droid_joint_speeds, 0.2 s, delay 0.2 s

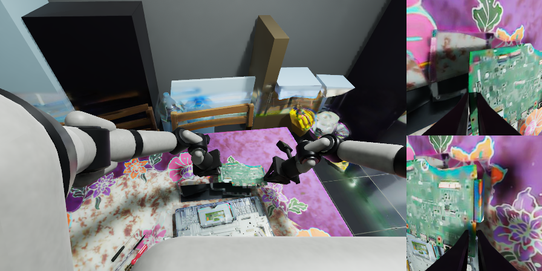R joints -39 46 -64 -76 102 39 1, 451 -167 76, 14 51 -85, -5 -85 -52, 9. L joints -47 20 -77 -61 116 30 11, 479 7 75, 12 -51 -85, 2 -86 52, 9. Torso joints 720. Base. Camera 66 58 695, 69 0 -72, 0 -100 0

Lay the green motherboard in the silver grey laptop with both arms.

[0.00, 0.01, -0.01, -0.01, 0.00, -0.01, 0.00, 0.90, 0.00, 0.00, 0.00, 0.00, 0.00, 0.00, 0.00, 0.92, 0.000, 0.000, 0.000, 0.00]
